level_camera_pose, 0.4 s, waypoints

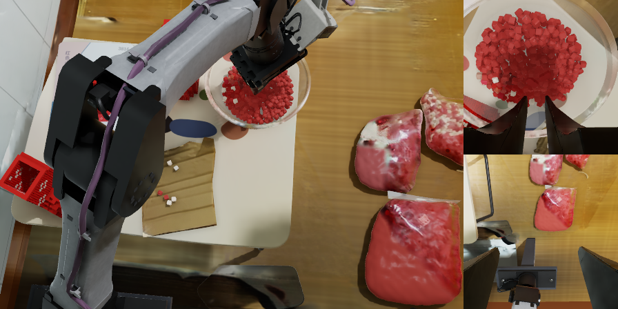R 287 413 200, 4 88 47, 100 -1 -7, 87. L 11 669 344, 19 98 11, 53 0 -85, 19. Camera 737, -4 95 31, 100 4 0
R572603300504588547600499493087 L503667336519598511553500415019

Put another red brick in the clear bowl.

L482659313525597501500501400019
